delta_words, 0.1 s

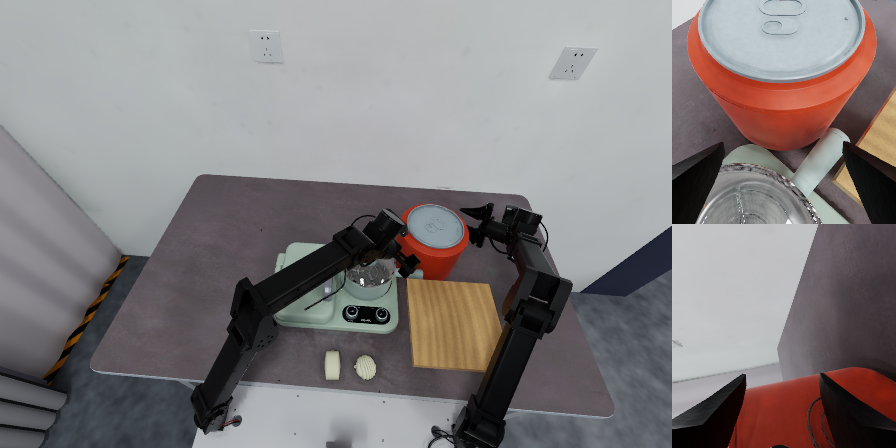R 415 743 639, -70 22 67, 10 97 -21, 56. L 183 688 471, 58 69 43, 59 0 -81, 88. Camera 877, 1 77 63, 100 -1 0

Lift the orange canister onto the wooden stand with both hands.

R left 18 down 9 away 3 tipaway 0 close 1 L right 15 down 17 away 12 tipaway 0
